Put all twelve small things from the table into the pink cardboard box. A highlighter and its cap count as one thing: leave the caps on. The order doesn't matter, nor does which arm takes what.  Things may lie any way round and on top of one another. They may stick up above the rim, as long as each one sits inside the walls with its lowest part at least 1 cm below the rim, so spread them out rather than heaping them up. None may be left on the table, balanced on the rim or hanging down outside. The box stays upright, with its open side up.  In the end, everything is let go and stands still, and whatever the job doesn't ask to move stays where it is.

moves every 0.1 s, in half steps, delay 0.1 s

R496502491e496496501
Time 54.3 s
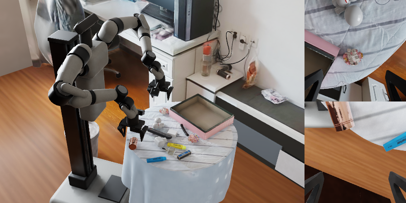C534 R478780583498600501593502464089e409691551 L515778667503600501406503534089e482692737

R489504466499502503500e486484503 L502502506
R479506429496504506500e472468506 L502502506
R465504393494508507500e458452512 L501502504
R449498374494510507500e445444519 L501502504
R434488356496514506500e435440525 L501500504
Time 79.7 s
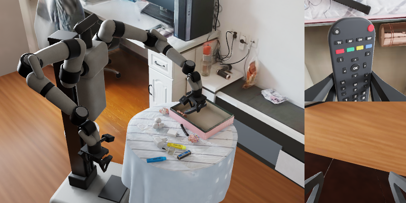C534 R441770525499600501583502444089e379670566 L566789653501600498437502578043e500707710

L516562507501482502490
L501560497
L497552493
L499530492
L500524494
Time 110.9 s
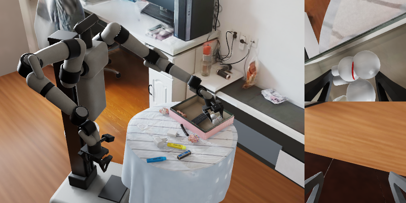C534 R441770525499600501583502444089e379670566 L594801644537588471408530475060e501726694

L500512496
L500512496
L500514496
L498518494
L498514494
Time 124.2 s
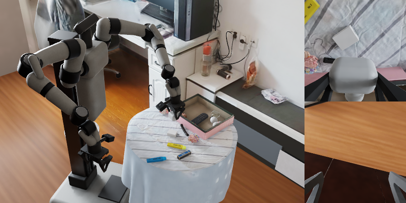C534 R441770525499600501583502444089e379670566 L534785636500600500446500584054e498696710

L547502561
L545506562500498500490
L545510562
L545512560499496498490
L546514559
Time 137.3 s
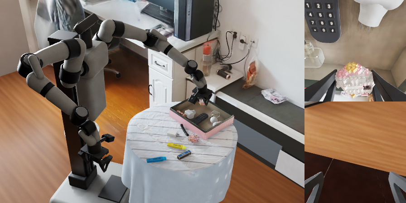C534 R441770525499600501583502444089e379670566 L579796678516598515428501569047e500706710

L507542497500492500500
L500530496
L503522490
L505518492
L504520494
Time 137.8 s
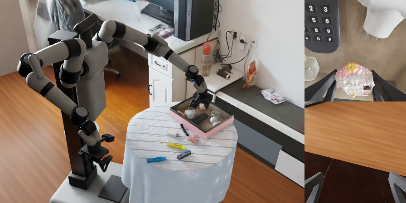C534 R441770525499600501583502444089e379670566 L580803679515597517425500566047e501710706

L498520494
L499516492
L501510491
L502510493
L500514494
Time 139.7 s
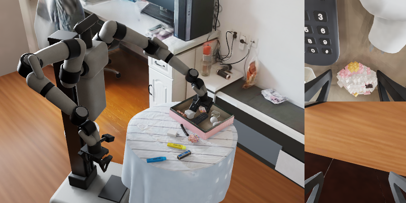C534 R441770525499600501583502444089e379670566 L579808678515597516425500567063e501712705

L492444486498494501500
L494428485500490500500
L487438471502480499494
L479452457502472499494
L472466444500470500489
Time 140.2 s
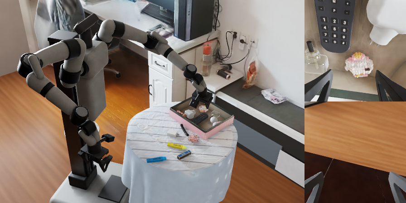C534 R441770525499600501583502444089e379670566 L576795672514597519417501556057e501707707

L468472435498472501489
L468474429498472501489
L468476429499472503489
L468478429499472503489
L466480428499472503489
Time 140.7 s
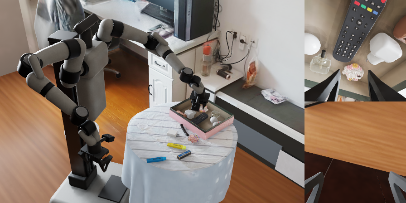C534 R441770525499600501583502444089e379670566 L569790657508597521405501531034e502706699

L466484428498472501489
L466486428498470501493
L464488430499470503500
L466488428497470503500
L465490426497472503500
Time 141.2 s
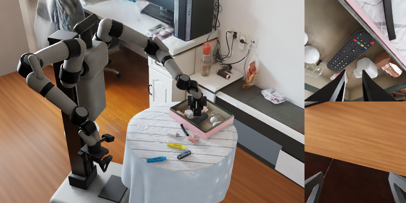C534 R441770525499600501583502444089e379670566 L561787642503597523400502505022e502707685

L465490426499470503500
L465496426498470501500
L467498425498474501500
L474500450496484501500
L473514463497488503500
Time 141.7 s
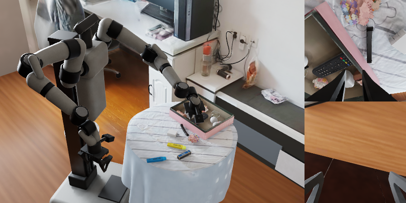C534 R441770525499600501583502444089e379670566 L554786626497598522402501482022e499708667

L480520471499486503500e480500448
L478522470501486502500e477498440
L479508467499494503500
L490508480
L497516497
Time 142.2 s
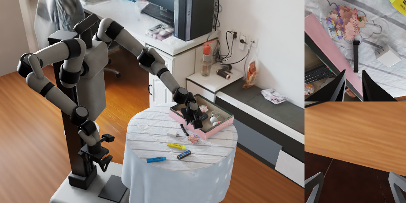C534 R441770525499600501583502444089e379670566 L551790621494597521404500473022e496709658

L500520506
L498518505
L497514499
L497512497
L497512497
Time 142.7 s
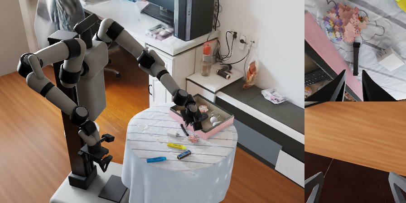C534 R441770525499600501583502444089e379670566 L551794623494597522404500472022e496711658

L499512498
L499508496
L499504496e497492493
L499500496e498492494
L500496494
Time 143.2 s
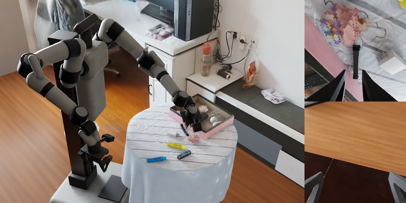C534 R441770525499600501583502444089e379670566 L550796624493597522404499471022e495711658

L502494493
L500496494
L500496494
L500496496
L501498497
L500498496
L500498496
L500498496
L500496496
L498514501497502499505
L497532508498504501505
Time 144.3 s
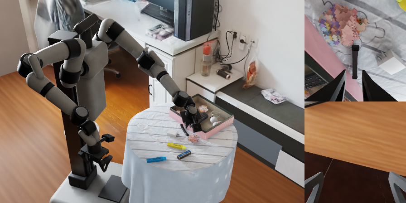C534 R441770525499600501583502444089e379670566 L551796622495598521404501473024e495712658

L493550516
L494558524
L496548517
L494540507
L496526501498502501495
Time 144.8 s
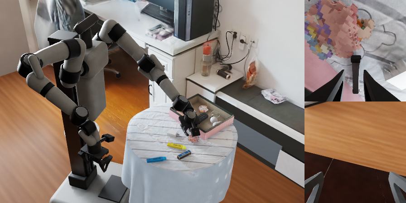C534 R441770525499600501583502444089e379670566 L550807627494597522404500473027e495717659

L496518495498502501495
L499510496498502501485
L499504496500502500487
L499502496500502500490
L498500494498500501492
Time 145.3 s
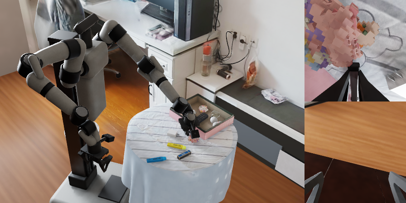C534 R441770525499600501583502444089e379670566 L550809627494598521403500474012e495719658

L498500494498500501495
L499502498500500500495
L500482500
L499462496
L503430497
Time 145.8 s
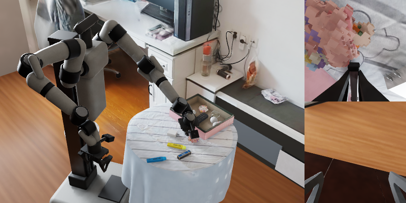C534 R441770525499600501583502444089e379670566 L548807626495597522403500476012e496717660

L508408505
L509418507
L508436505
L501468504
L499490503
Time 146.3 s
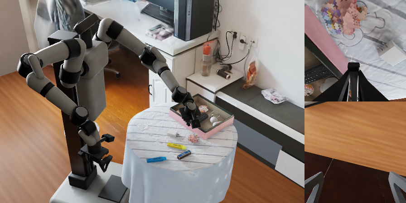C534 R441770525499600501583502444089e379670566 L550791626496598522403502475012e498709665

hold
hold
hold
hold
hold
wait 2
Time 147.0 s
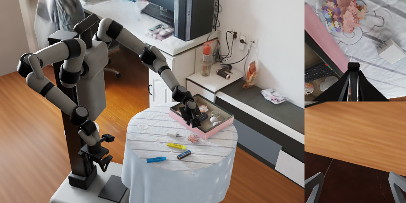C534 R441770525499600501583502444089e379670566 L550791626495598521403501475012e499708668

hold
L509490513500510500490
L518480525500520500490
L534474538499530498490
L541474544499536498490
L538482550500540500490
L538486550500540500490
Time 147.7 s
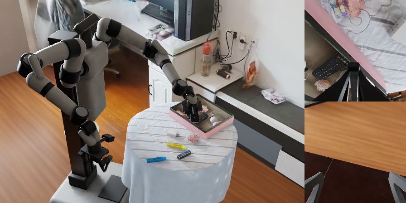C534 R441770525499600501583502444089e379670566 L555787635501597522400500502012e501703678

L538490550499540498490
L538492548499540498490
L540496549501542497490
L544498547500542496490
L541504544499542496490
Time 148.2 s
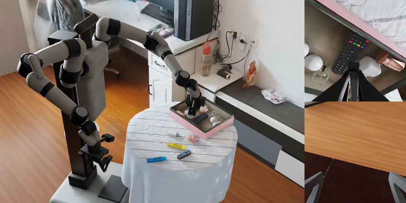C534 R441770525499600501583502444089e379670566 L563787647507598521407499537012e502699692

L539508545499542496490
L536518544499542498490
L533528541499540498490
L523544532499532498490
L516546520499522498490
